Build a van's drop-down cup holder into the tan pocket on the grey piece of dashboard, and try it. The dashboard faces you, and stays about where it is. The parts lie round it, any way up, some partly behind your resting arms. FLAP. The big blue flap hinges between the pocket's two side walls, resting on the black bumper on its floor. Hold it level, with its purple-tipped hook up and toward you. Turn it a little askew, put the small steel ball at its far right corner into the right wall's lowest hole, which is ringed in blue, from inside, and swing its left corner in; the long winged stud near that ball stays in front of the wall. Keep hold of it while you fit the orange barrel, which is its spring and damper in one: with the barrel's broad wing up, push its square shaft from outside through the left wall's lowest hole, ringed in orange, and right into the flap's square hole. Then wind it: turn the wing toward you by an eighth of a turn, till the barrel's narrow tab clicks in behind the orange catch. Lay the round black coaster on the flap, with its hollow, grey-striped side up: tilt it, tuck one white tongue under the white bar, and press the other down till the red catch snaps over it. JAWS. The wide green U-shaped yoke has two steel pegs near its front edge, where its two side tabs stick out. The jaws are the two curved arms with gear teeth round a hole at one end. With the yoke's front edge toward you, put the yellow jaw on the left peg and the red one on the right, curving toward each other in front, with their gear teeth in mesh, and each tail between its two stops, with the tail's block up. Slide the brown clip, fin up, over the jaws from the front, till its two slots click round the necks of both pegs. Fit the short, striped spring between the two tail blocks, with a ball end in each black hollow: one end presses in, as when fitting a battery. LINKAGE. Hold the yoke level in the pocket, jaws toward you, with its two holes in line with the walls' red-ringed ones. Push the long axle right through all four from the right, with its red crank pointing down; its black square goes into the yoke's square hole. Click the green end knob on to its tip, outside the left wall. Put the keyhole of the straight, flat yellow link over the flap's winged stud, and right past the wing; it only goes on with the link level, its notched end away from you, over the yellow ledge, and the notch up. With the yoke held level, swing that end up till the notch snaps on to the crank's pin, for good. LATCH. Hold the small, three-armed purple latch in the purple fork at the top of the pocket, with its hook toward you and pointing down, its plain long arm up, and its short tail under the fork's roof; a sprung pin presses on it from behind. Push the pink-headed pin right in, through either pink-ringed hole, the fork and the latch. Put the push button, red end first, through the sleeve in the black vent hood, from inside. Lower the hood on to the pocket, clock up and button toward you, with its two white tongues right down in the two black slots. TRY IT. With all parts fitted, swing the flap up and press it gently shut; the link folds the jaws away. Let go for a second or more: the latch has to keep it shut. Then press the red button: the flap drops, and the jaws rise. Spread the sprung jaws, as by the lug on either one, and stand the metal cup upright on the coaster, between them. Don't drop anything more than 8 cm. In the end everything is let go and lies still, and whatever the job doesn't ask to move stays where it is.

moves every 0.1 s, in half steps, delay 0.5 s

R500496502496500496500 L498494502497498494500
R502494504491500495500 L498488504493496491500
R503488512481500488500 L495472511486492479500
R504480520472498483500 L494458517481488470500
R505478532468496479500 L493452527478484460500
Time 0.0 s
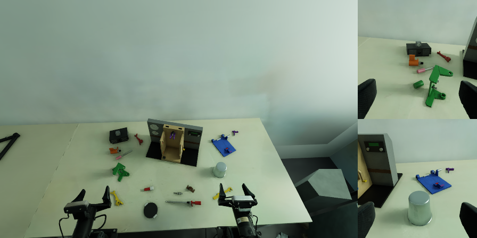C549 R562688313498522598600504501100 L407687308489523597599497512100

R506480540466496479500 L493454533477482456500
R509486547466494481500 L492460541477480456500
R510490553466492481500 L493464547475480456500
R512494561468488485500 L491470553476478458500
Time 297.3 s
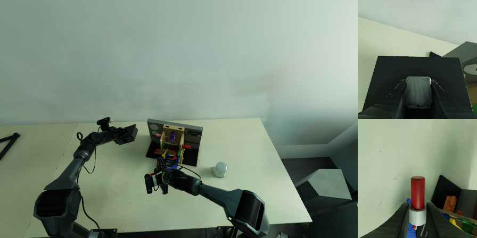C549 R471695329452577542480444581020 L424678382528565571591459502026

R506430523537486528490 L580430417498524466490
R506422521539484530490 L585422413498524466490
R510420515539484530490 L589422410498526466490
R513418509541486528490 L589424410498526464490
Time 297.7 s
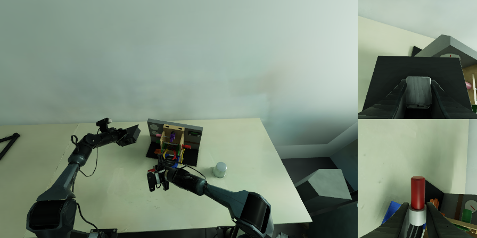C549 R471689332445569547482435574020 L430671375537562569587451497026

R518418500543486526490 L589426410496524462490
R522416498545488526490 L589424410496524462490
R525416491543488528490 L587424411496524462490
R527416485543488528490 L585422411496524462490
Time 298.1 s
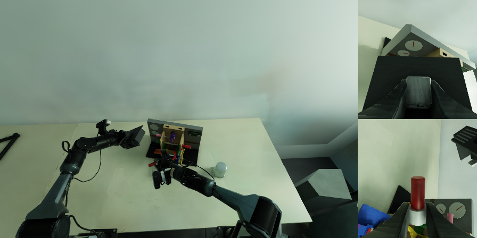C549 R473676337431547555489419557020 L443656361556551565576437484026

R530418477545488526490 L573436424495522466490
R533420470547488525490 L562448437495518472490
R535422464547488523490 L538474464494512483490
R532426462545490524490 L522492484493506491490
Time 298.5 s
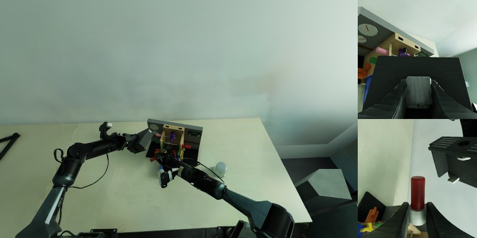C549 R476664337423527558497407538020 L455644348571540558562425475026

R521452472532492517490 L510504497493504495490
R499460494532492515490 L508506499494502497490
R485466512530492515490 L506506499
R481474514526494513490 L506506501
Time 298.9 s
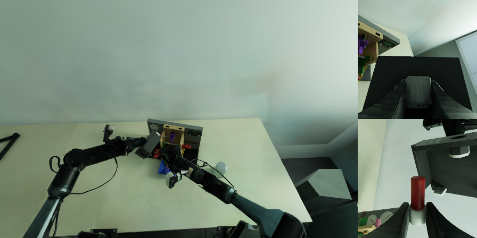C549 R482648334417497556510401510020 L466631335583526550545416468026

R478482518521494512490 L506506501
R478488518517496510490 L504506502
R478492520513498509490 L502506502
R482496518509498509490 L502506502
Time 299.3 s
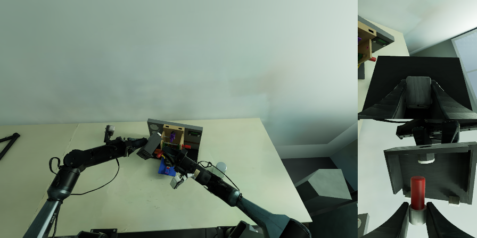C549 R483640332417479551520402492020 L467631335583525549544416469026

R484496516507498507490 L500504502
R485496514507498507490
R487498511505498508490
R487498507503498506490
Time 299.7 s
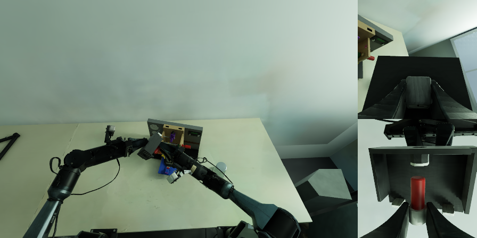C549 R480637335417470546524405482020 L467631335584525548543415470026

R486498503
R488500499
R490502499
R492506501
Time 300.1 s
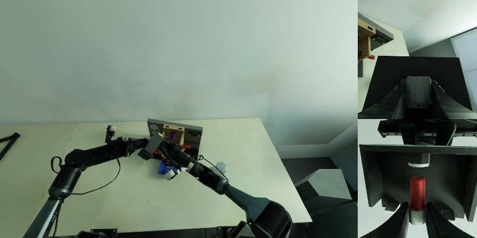C549 R478636337417466545527406478020 L467632335584526548543415471026

R492508501
R492508501
R492508501
R494506501
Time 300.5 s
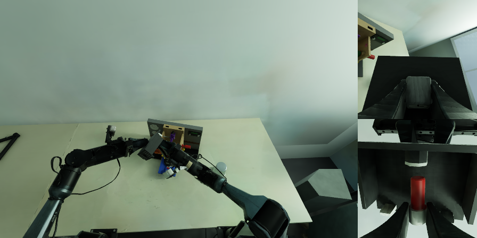C549 R477635337418464545528407476020 L468632335584526548543415471026

hold
hold
hold
hold
hold
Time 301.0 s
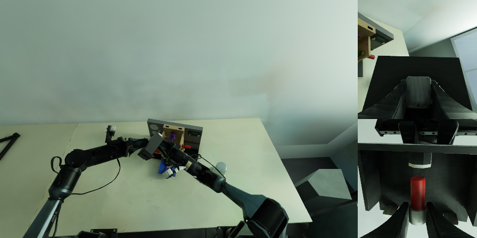C549 R476636338418465545528407477020 L468632335584526548543415471026

hold
hold
R496498496
R491496493
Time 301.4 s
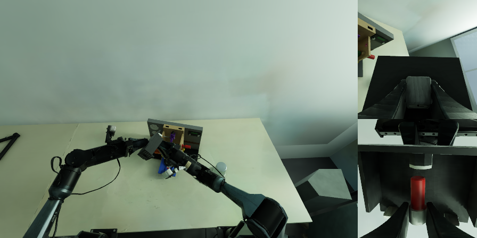C549 R476636338418464544528407477020 L468632335584526548543415471026

R491496493
R494500499
hold
R500504502
R500504502
R500506502
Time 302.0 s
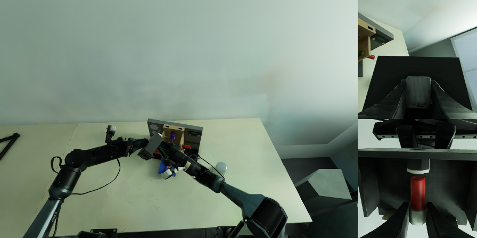C549 R475635336418463544530407478020 L468632335584526548543415471026

R500504502
hold
hold
hold
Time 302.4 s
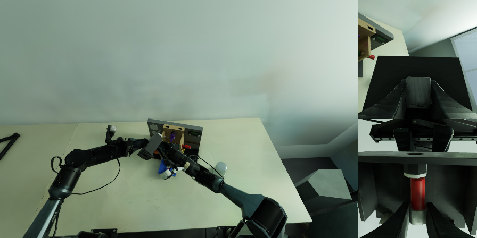C549 R475635336418463544530407478020 L468632335584526548543415471026

hold
hold
R500498496
R497498492
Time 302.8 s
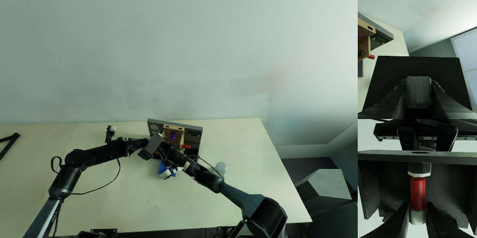C549 R475635337418464544528407478020 L468632335584526548543415471026

R495500488
R495500486
R494500484
R494502483
R494502481
R489502475
R487502471
